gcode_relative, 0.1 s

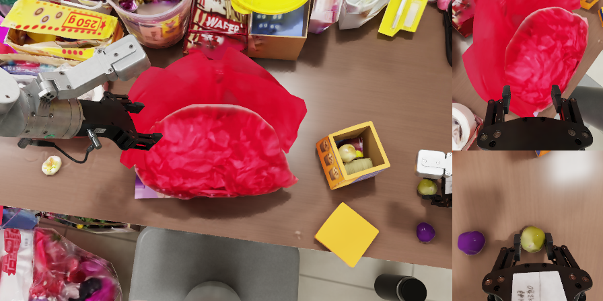R 323 -393 24, 1 27 -96, 100 -5 0, 32. L 331 143 211, 25 -53 -81, -77 -61 16, 54. Camera 149 8 865, 23 0 -97, 12 -99 2

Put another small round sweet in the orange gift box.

T1 G91 G1 X0.5 Y0.2 Z0.1 A0.0 B0.0 C0.0 S29.1
T2 G91 G1 X-5.9 Y24.9 Z-13.3 A1.4 B0.8 C2.1 S54.7
